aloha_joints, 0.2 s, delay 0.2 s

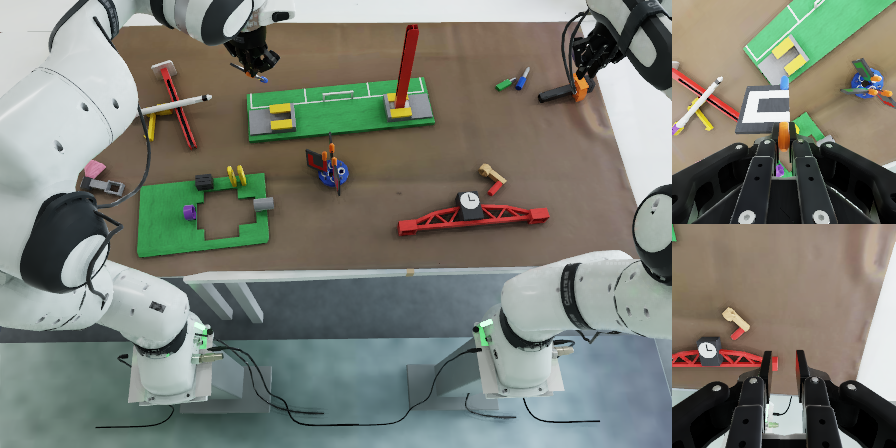R joints 14 -22 -23 -119 -9 99 -9, 443 -509 319, 0 0 -100, 8 -100 0, 22. L joints -24 -15 -9 -114 6 106 1, 457 185 328, 15 9 -98, -52 -84 -16, 11. Camera -249 16 1089, 42 0 -91, -2 -100 -1
[-0.423, -0.266, -0.152, -1.997, 0.111, 1.844, 0.021, 0.13, 0.244, -0.377, -0.400, -2.068, -0.153, 1.727, -0.165, 0.25]

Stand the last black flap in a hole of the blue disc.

[-0.543, -0.210, -0.222, -2.020, 0.243, 1.939, 0.436, 0.00, 0.244, -0.377, -0.400, -2.068, -0.153, 1.727, -0.165, 0.26]
